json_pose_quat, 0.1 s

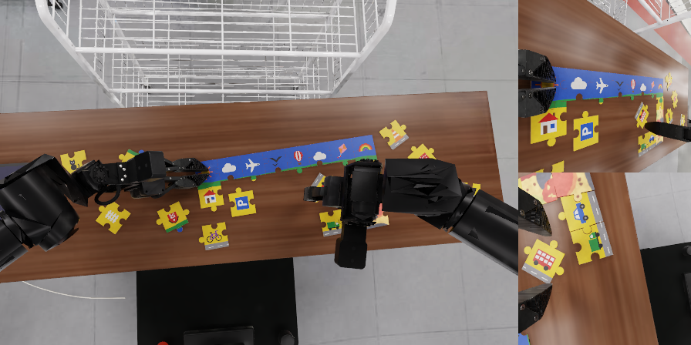R 338 -262 79, 0 -2 -100, 17 99 -2, 62. L 411 5 59, 8 -77 -63, -99 -10 -1, 6. Camera 301 -30 929, 12 -10 -99, -7 -99 9
{"right": {"position": [0.338, -0.262, 0.079], "rotation": [0.003, 0.083, 0.996, -0.008], "gripper": 0.062}, "left": {"position": [0.411, 0.005, 0.059], "rotation": [0.287, 0.668, -0.606, 0.323], "gripper": 0.006}}

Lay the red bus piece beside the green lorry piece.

{"right": {"position": [0.344, -0.254, 0.077], "rotation": [-0.003, 0.253, 0.968, -0.009], "gripper": 0.063}, "left": {"position": [0.409, 0.009, 0.053], "rotation": [0.284, 0.673, -0.606, 0.315], "gripper": 0.005}}
